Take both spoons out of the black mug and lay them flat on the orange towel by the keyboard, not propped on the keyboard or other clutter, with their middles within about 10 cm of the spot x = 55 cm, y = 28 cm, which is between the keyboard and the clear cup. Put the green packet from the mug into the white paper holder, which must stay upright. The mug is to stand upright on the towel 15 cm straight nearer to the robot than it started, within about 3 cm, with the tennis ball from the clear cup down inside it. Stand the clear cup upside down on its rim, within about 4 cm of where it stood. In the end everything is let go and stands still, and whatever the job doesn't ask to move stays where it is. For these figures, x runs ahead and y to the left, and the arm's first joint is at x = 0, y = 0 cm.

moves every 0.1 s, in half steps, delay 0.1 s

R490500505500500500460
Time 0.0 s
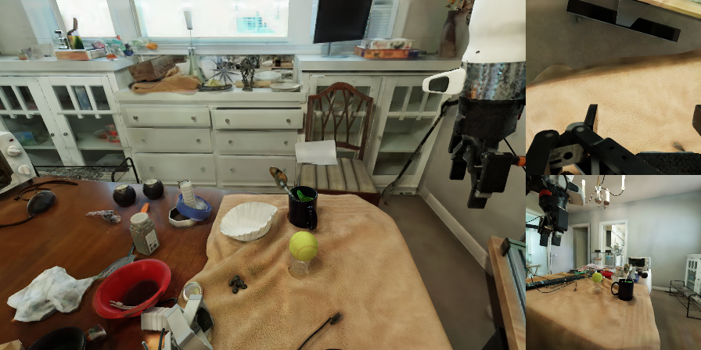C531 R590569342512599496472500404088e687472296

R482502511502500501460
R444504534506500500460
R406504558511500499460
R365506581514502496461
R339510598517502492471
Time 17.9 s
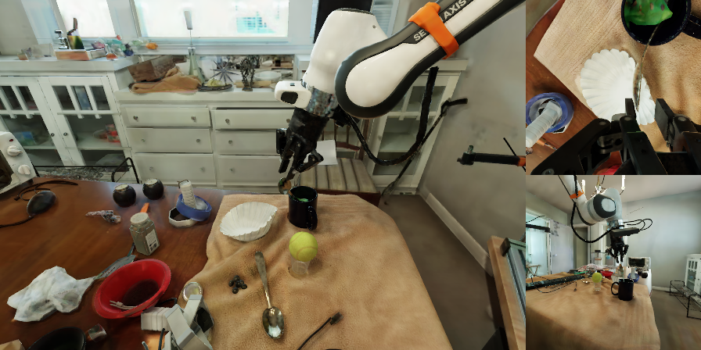C531 R514585385471595510560527425025e625469329

R483544514503504505500
R486524513503504505500
R486510513504504507500
R486502511504504507474
R488502511505504506474
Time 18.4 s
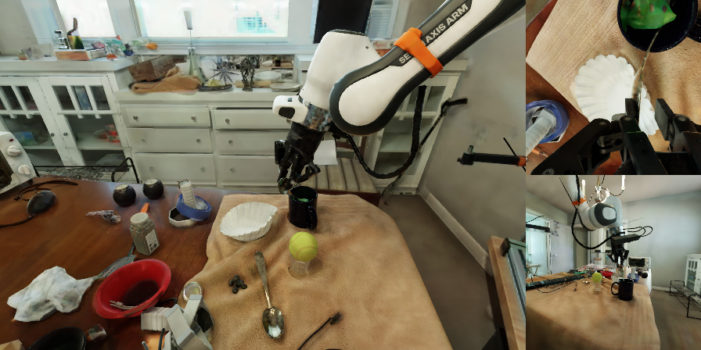C531 R513590386471595510560526425024e621471332

R489504509503504505477
R491504510503504505487
R494506507501502502494
R497508503501502502495
R498506501500502500495
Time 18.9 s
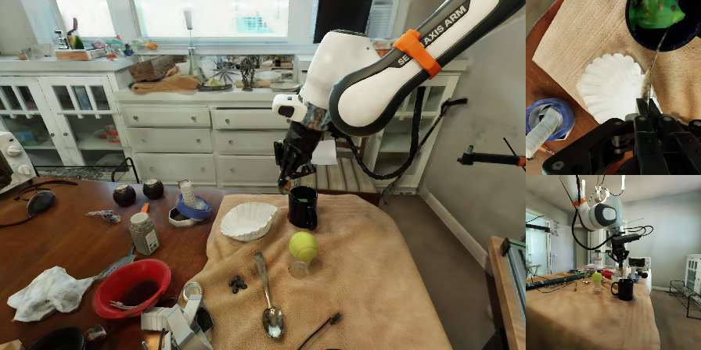C531 R512589387469594511559529424005e621471332

R500506500
R501506498
R501506498
R501506498
R501506498
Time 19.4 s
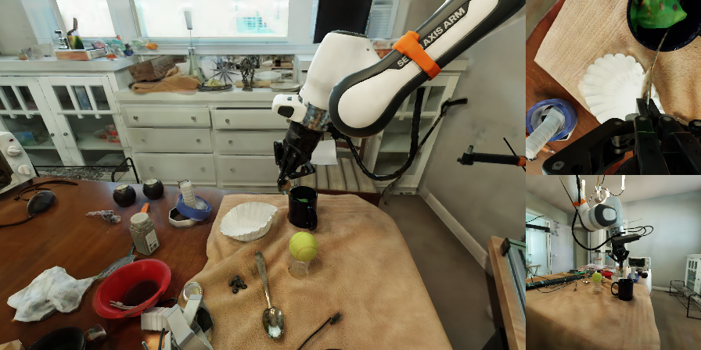C531 R512589387468594512558529424005e621471332

R502506499
R502506499
R502504499
R502504499
R499498498
R495490496
R481460492
R468428488
R450392485
R441362482
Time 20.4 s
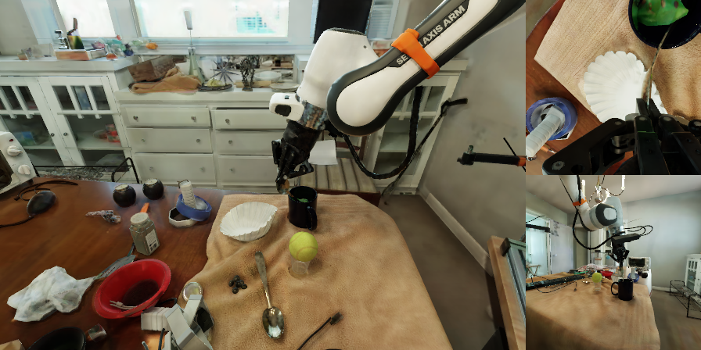C531 R510587387469595512559528424005e621471332

R441350474504494501495
R448348466506490500495
R466382432518470495495
R483414401529450488495
R501468371541430483495
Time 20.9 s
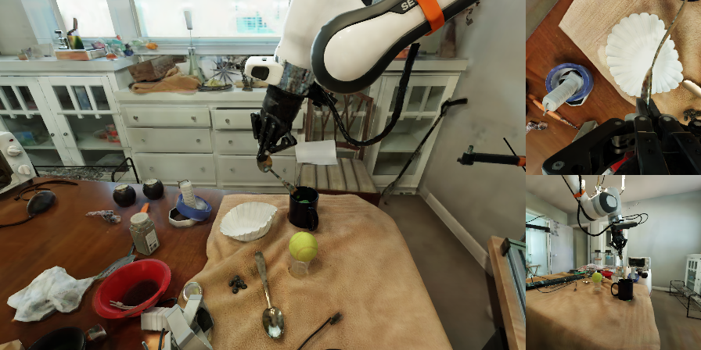C531 R498568379470594515567532434005e622470328

R513504351547416481495
R525536345552408480495
R527552345553404482495
R526556347555402483495
R526558349553402482495
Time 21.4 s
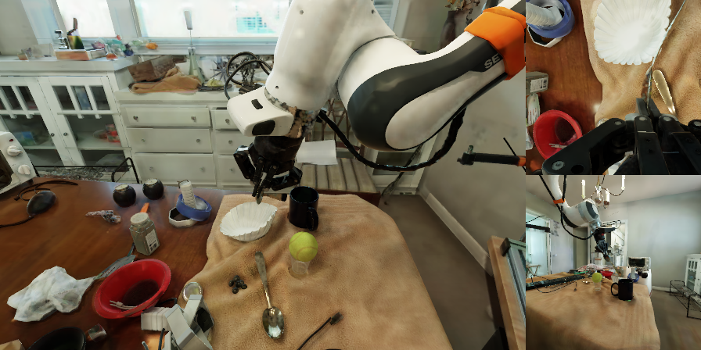C531 R497577352472592526593533484005e621469322

R521556352553402482495
R513560351553404484495
R506562352551406484495
R503566351551408484495
R500570360546414485495
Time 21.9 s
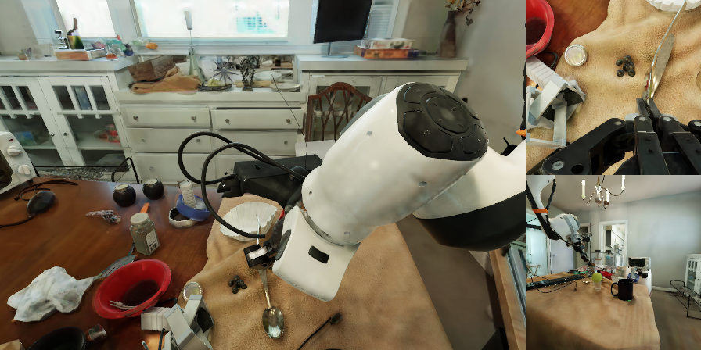C531 R501595319462585537581511558005e616471316

R498574372546420485495
R496576415536444490495
R488576449528462496495
R480552484516482501495
R474530503510494503495
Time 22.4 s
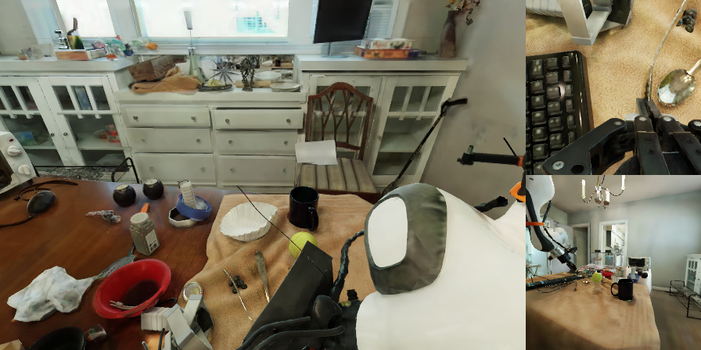C531 R504612300455581537553492584005e606477312

R474502511507500504495
R473480513507502506495
R476470510507502506495
R480466511506502508495
R482468511507502506495
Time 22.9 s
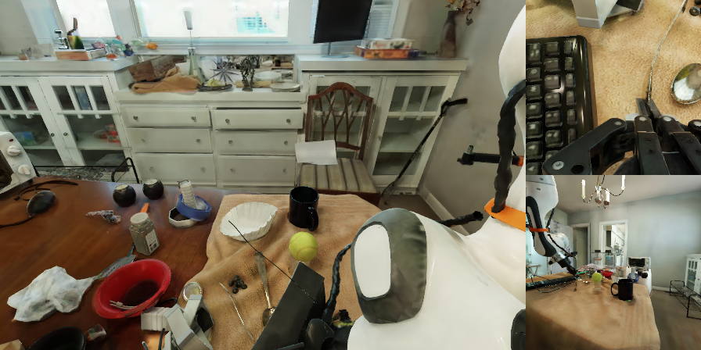C531 R503618299455581536551490585005e601481313

R484468512507502506495
R487470509505502506495
R494476507505502504495
R501482504
R503490503
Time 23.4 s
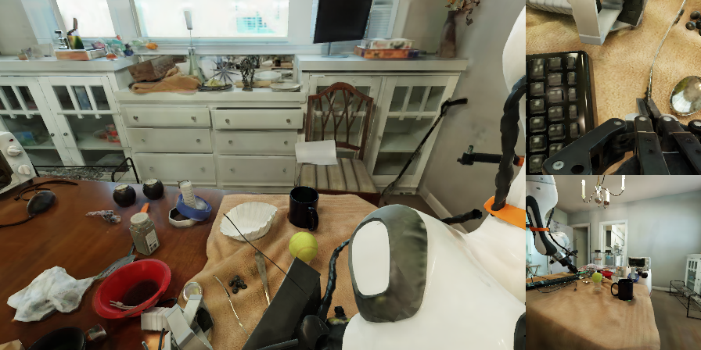C531 R500615301453579539552489585005e602480312

R506496502
R508500502
R510504503
R510504503
R508502500
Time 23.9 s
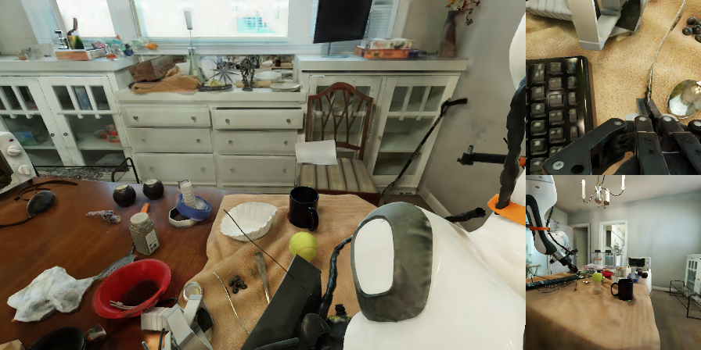C531 R500614301453579540552489585005e602480312

R504500499
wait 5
R500506500498498499495
R501512498
R501528498493496496495
R499544498490494493495
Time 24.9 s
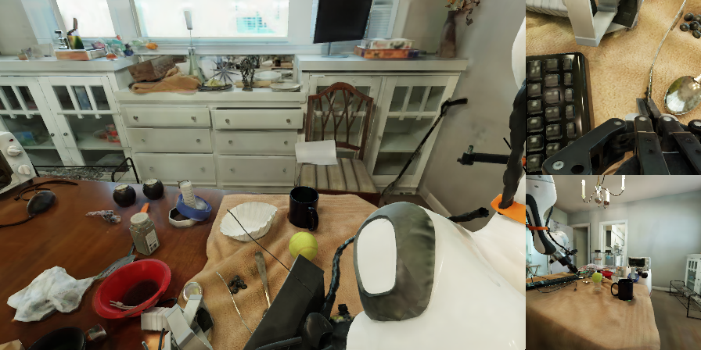C531 R501614301453579540553489584005e602479312

R497546497488494492495
R494546498488494492495
R490538497489494495495
R487528496490494497495
R485520495492494498537
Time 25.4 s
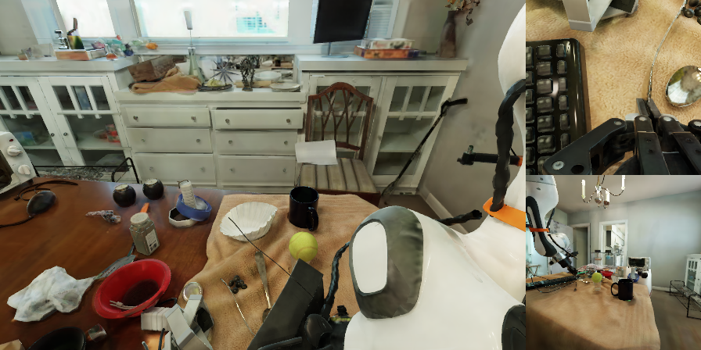C531 R503619301456581537552489585005e601481313

R483516495494494498537
R483516495494494498536
R483516495494496498526
R485516495494496498516
R488514497496498499507
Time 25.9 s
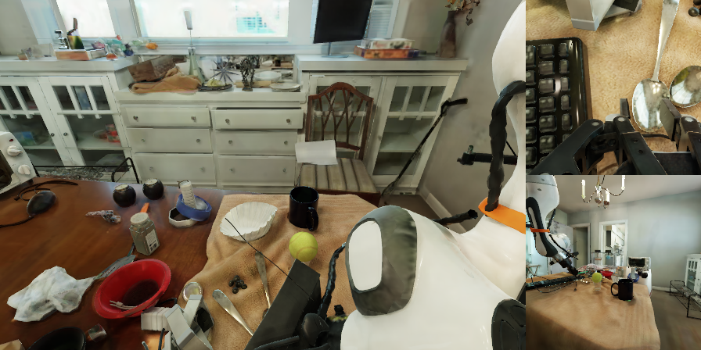C531 R502620301456583535551491586042e600481313

R492510498
R497504497
R499500496
R501496496
R502496499
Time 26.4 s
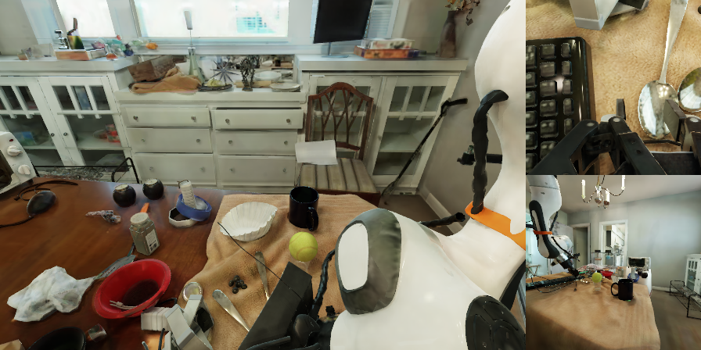C531 R501621301456583534550491586041e598483314

R502496501
R504496501
R503496503
R503496503
R503496503
R503496503
R506490502
R506486500
R517464492
R527442487
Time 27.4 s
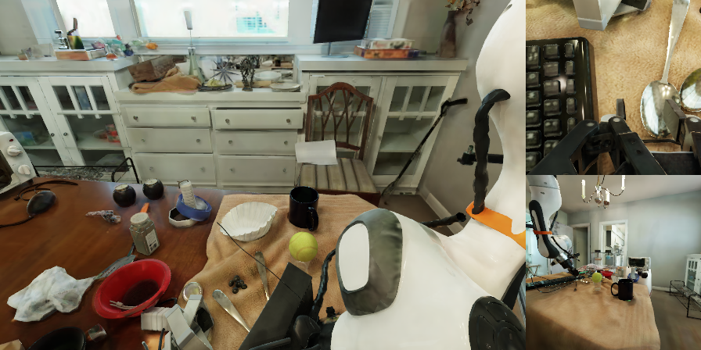C531 R501621300455583533550492586041e599482314

R540422499502504501500
R552408515504508501500
R562406566507518504540
R568408608509528505540
R573414647510536507540
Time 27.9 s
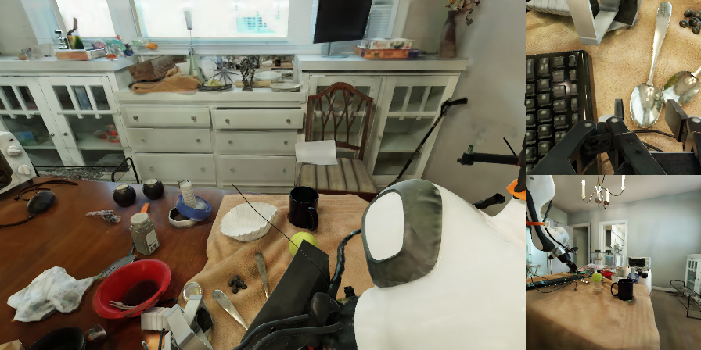C531 R504608302454582535553493584049e609475313

R574418666510542509534
R574420674510544509524
R574422672509548511515
R573430668509548511505
R573438663509548513500
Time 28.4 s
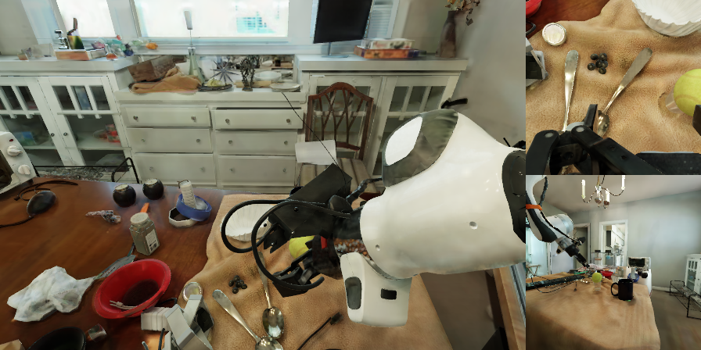C531 R513594332460577550571492570087e623468316

R572472659509548513500
R568502658509546513500
R564536659509546513500
R559560659509544513500
R550572648507542512500
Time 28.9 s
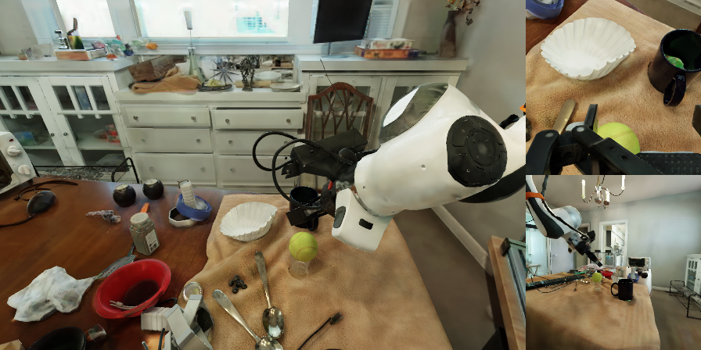C531 R525591363469570564588495547087e629466319

R543578638507540511500
R522560600506530508500
R504542570506522508500
R493524538505512506500
R490512520503508505500
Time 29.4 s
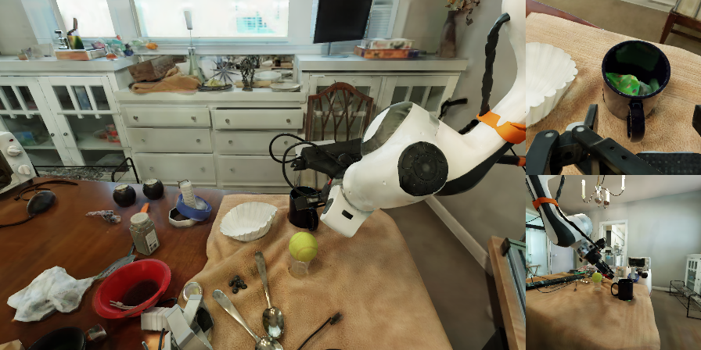C531 R533601384479568571595499530087e622470325

R490504512503506503500
R493502510503504503500
R495502511
R495504509
R495504509
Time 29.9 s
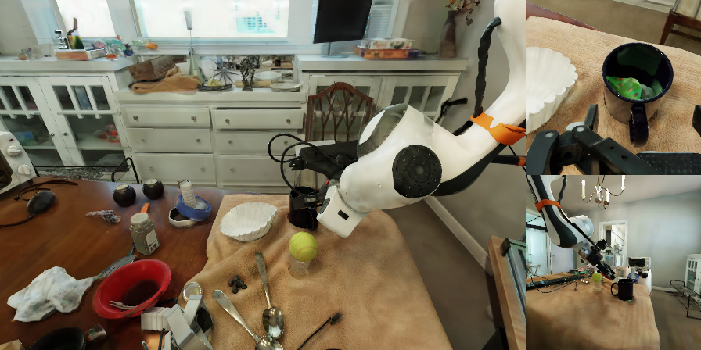C531 R532602385479567571596500528087e620470326

R496504505
R496502501
R496500499
hold
hold
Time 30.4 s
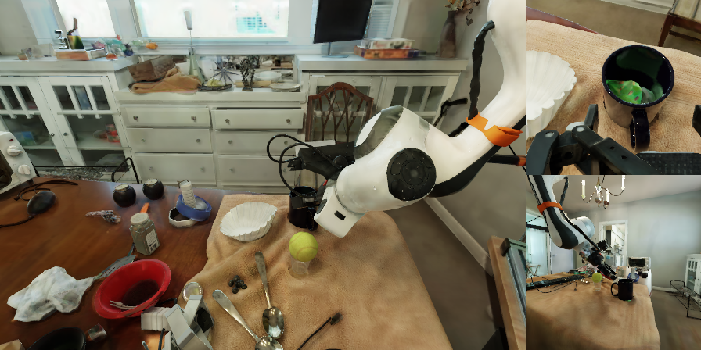C531 R532602386480566572596500527087e619471326

hold
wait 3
R501502502
R502506507
R498520520501500498500
R495534532
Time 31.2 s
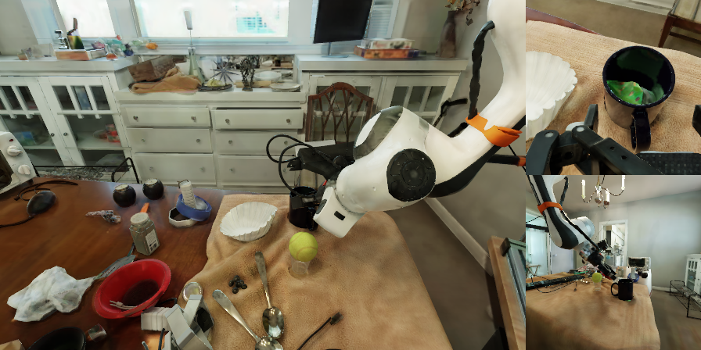C531 R532602386480566572596500527087e618471327

R489546543502500499500
R486554548
R483556549
R483554549
R482550547
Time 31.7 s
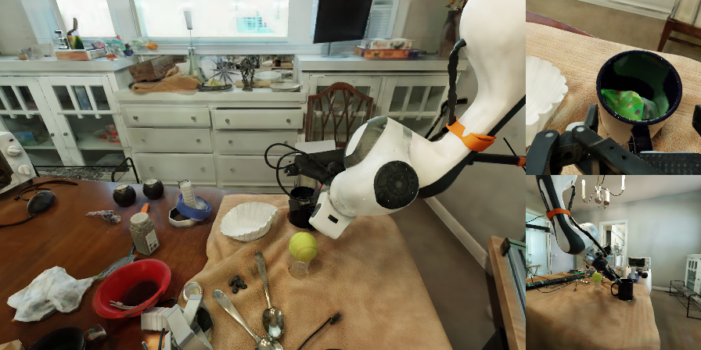C531 R531609394480564574596498527087e612476330

R483546543
R487538531
R489530522494500500500
R492522512494500500500
R494514505493500502500
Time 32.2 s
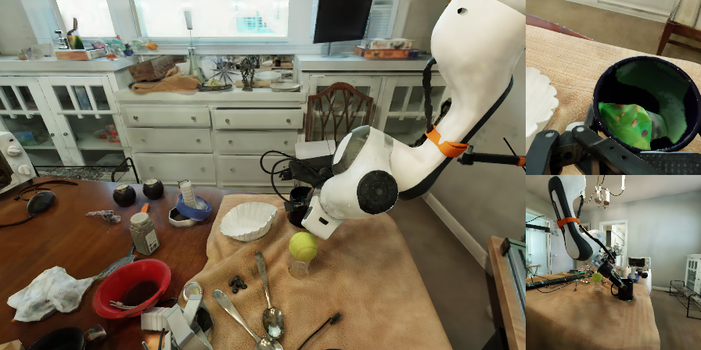C531 R529614400481563575596497527087e607480334

R496510501493498502500
R498508499493498502500
R500508500494498500500
R500508500492500500500
R500508500494500500500
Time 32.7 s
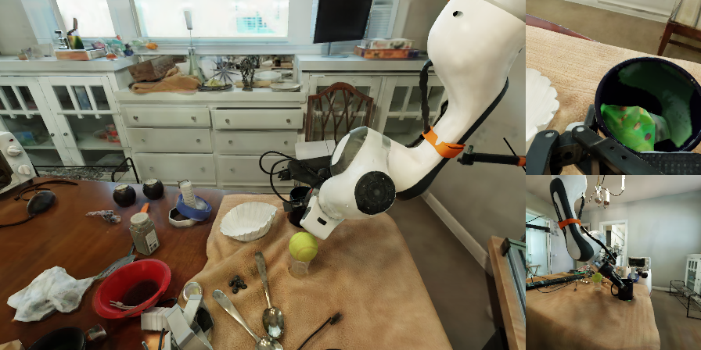C531 R529615400481563575596498527087e606480334

R498506499
R499504498
R497504495
R499502496
hold
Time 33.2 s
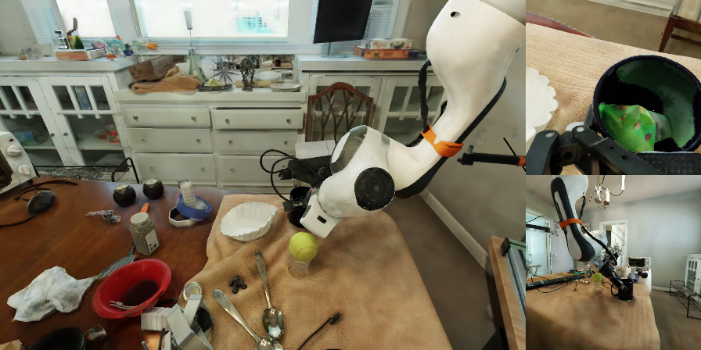C531 R528616400480565573596499527087e606480335

hold
hold
hold
R501498502500500500460
R500498500500500500460
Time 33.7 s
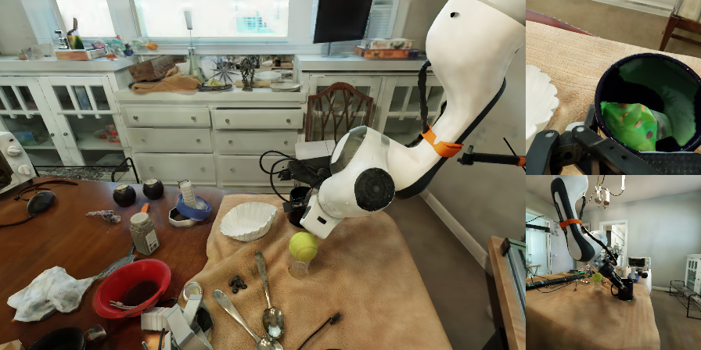C531 R528616400480565573596499527086e606481335

R500498500500500500460
R500498500500500500460
R500496500500500500460
R500494500500500500460
R500480500
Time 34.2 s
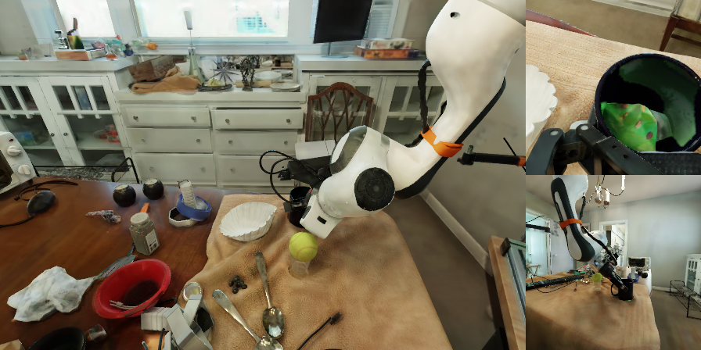C531 R528616400480565573596499527083e607480335

R500468500
R500436500
R500406500
R490370493493506504490
R483346487484512506490
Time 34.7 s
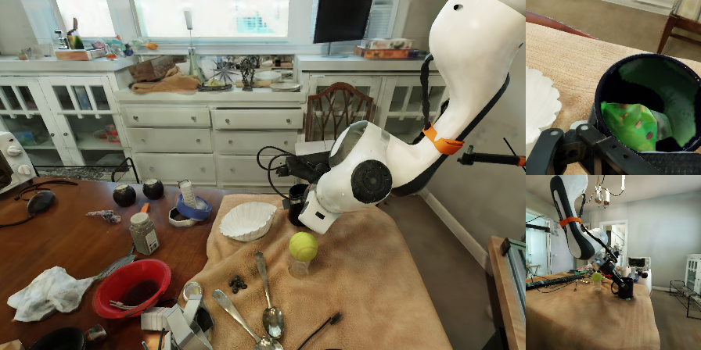C531 R527610401482567572597498526083e610478334

R470342474471522506490
R474374474473520507490
R462382468467524507490
R472420475474518505490
R459416471463528504490
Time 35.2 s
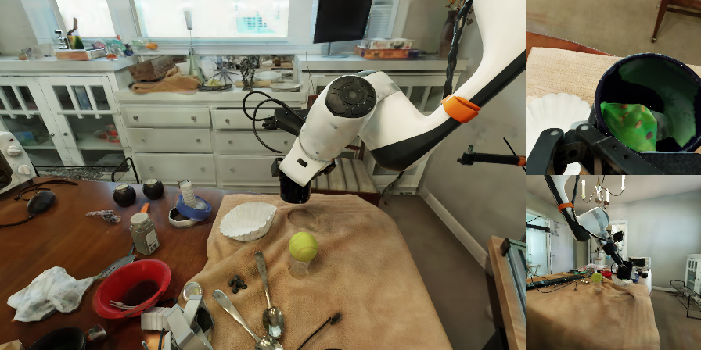C531 R520589396488580559599506512083e619472330

R448404466455536503490
R431426457443544502490
R419450451439546503490
R413502449436548504490
R406548451432548503490
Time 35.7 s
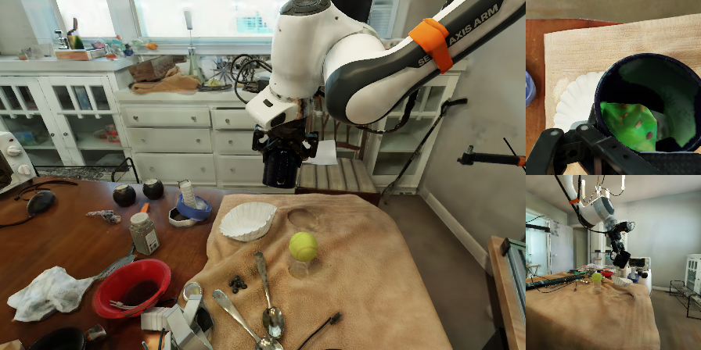C531 R510577389495594534598511486083e618473330

R403578455430548502490
R398586455431548500490
R397582455430548502490
R394574450429548502490
R398564449432548503490
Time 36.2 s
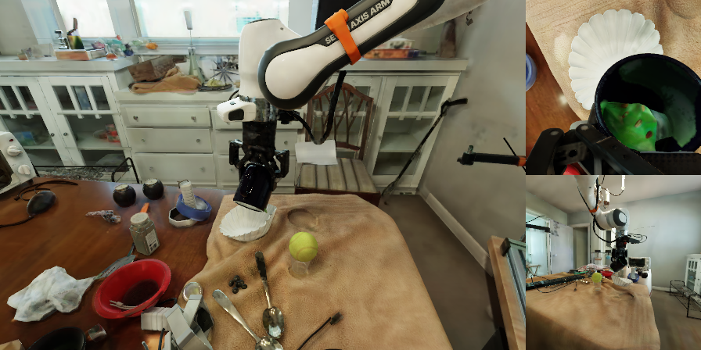C531 R495591380494600492589502454083e604486341

R405556449435546502490
R425538457450534500490
R446520465463524497490
R467502471478514496490
R481488473487506494490
